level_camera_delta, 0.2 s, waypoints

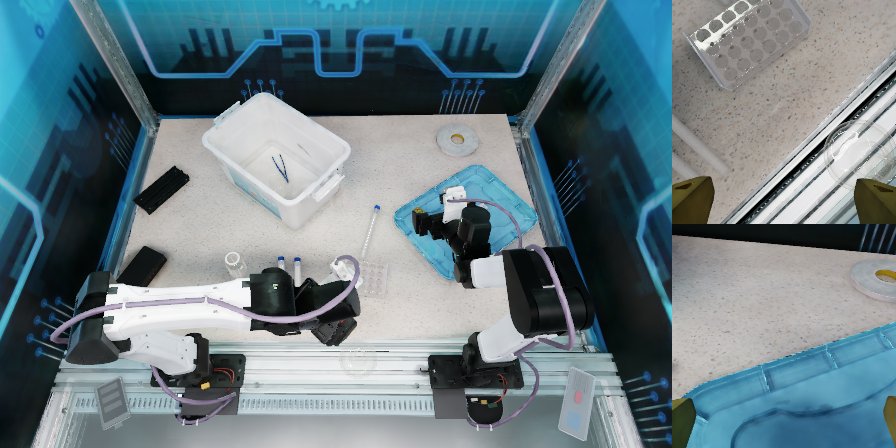R 255 866 550, -20 38 90, 97 -3 23, 93. L -11 786 255, 31 90 32, 72 0 -70, 68. Camera 953, 0 87 50, 100 0 0

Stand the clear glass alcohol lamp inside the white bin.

R500500500500500500500 L513506485506494493501
